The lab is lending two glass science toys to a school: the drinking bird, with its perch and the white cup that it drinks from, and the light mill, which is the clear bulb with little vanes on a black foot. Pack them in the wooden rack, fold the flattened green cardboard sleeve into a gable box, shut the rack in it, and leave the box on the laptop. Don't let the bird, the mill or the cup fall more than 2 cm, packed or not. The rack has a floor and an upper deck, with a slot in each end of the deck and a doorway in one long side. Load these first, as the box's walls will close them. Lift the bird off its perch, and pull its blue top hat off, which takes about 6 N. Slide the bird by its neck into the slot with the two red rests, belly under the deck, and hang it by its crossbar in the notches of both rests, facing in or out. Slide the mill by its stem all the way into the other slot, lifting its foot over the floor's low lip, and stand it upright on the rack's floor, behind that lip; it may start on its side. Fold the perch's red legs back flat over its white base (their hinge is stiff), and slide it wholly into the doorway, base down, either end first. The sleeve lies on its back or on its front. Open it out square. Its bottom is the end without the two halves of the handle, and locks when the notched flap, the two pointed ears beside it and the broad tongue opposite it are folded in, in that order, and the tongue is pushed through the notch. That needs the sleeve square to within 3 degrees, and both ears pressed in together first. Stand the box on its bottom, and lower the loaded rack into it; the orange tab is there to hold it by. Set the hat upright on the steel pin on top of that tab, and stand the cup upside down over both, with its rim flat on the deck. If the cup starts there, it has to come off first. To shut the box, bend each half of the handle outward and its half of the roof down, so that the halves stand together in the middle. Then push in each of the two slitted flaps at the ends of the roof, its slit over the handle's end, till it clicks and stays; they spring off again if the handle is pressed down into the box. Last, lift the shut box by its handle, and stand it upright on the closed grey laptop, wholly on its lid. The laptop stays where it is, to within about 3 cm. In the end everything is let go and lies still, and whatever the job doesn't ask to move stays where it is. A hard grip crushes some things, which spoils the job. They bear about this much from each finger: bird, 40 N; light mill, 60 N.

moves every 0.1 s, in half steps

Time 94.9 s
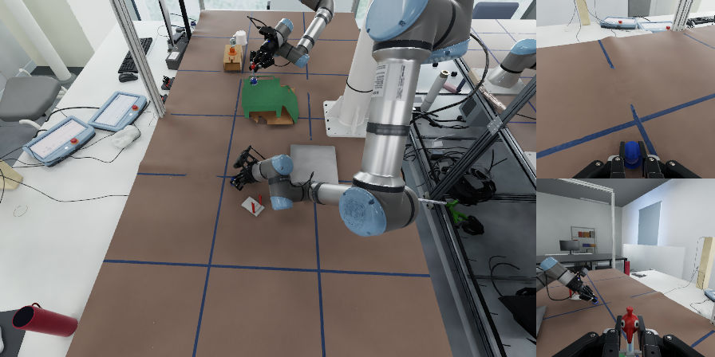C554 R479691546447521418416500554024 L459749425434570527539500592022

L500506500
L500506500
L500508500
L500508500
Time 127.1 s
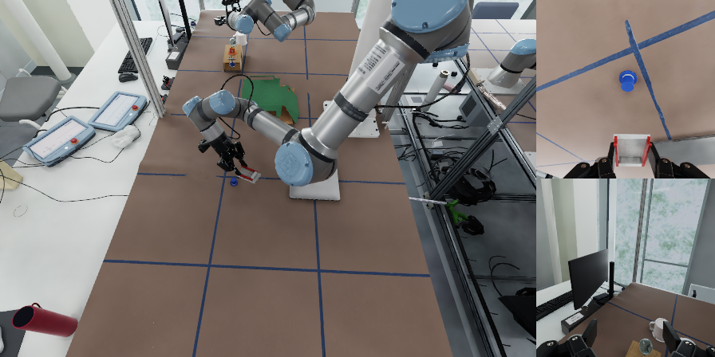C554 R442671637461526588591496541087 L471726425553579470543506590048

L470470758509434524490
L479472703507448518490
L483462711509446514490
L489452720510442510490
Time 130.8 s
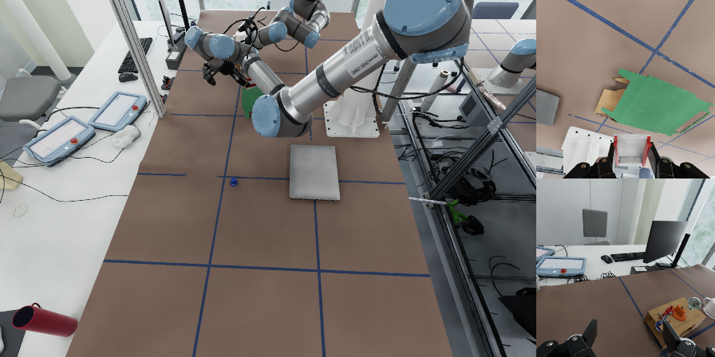C554 R455693590427551544544486589087 L474694524555579526457500590048

R614518320488424486500
R628502321487422488500
R638486331486422492500
R651472334485420496500
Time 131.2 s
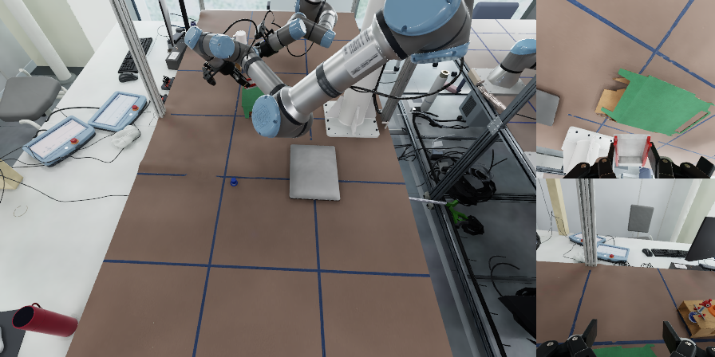C554 R468694570420557519515488598087 L474694524555579526457500590048

R654458343486422499500
R644452366486430502500
R623452395488442503500
R592460425490458503500
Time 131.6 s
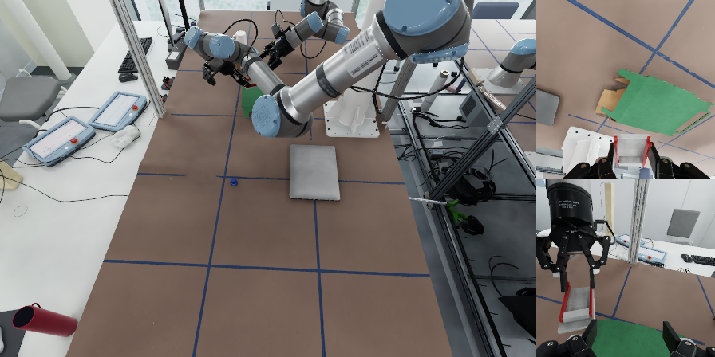C554 R486690552419558490483494598087 L474694524555579526457500590048

R561472453493472502500
R536482472496484502500
R520490487497492500500
R510494493
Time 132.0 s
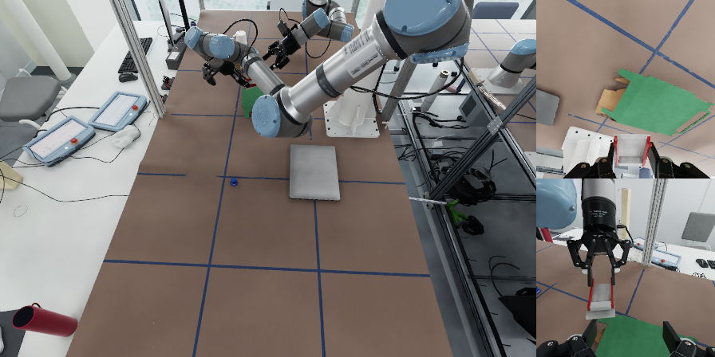C554 R493686546420557479472496596087 L474695524555579526457500590048

R505498496
R504498498
hold
hold
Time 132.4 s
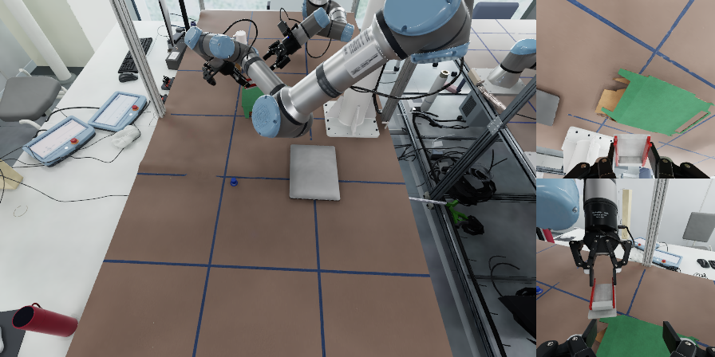C554 R493686546420557479472497596087 L474695524555579526457500590048

R511506478500490497500
R533512440498474493500
R545514421496464492500
R540514427498468493500
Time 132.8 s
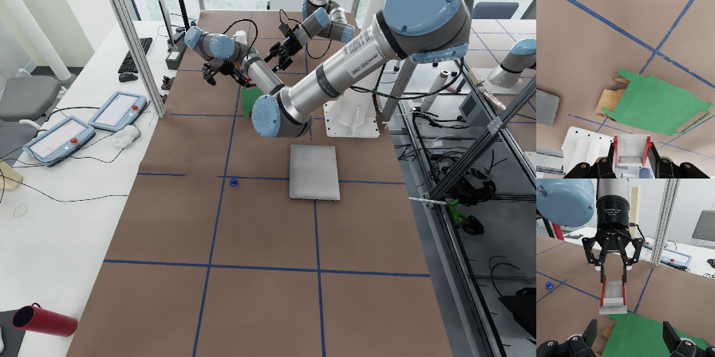C554 R496687541424558472464498593087 L474695524555579526457500590048

R530508447496478495500
R517504471498488499500
R506502485498494499500
R503502492
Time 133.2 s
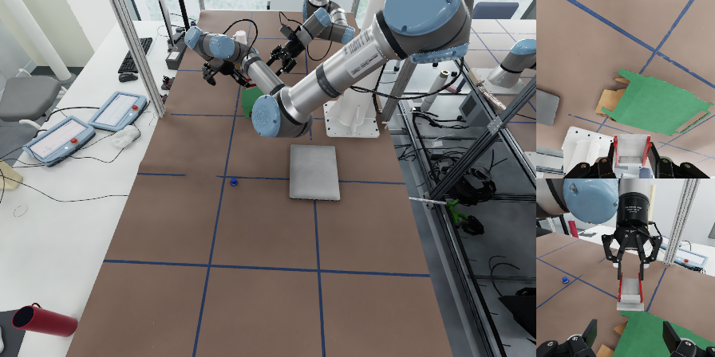C554 R499688536427559466458500591087 L474695524555579526457500590048

R501502496
hold
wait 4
R482512494
R447540480
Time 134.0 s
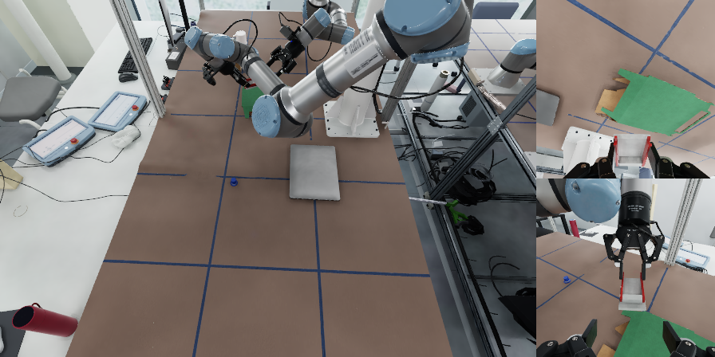C554 R499689536427559465457500590087 L474695524555579526457500590048

R410566467
R401570465
R419556471
R446536482
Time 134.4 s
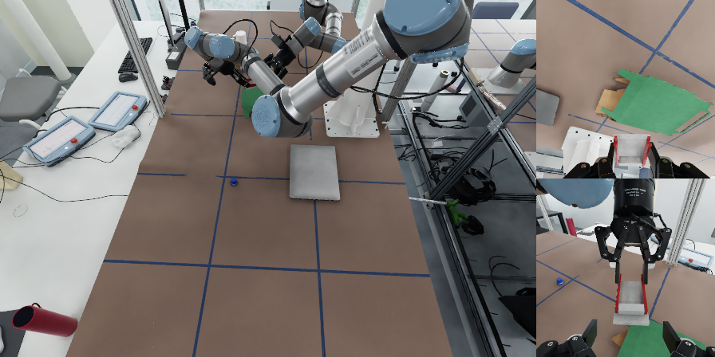C554 R489696532427559465457500590087 L474695524555579526457500590048

R470520490
R484510495
R491504498
R496502499
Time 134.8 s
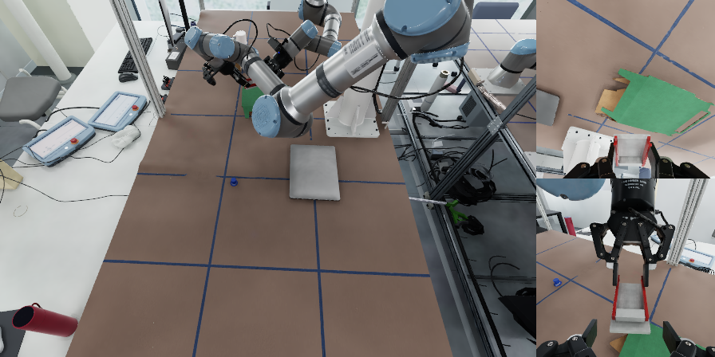C554 R486698531427559465457500590087 L474695524555579526457500590048

hold
hold
hold
hold
R502498501500502500460
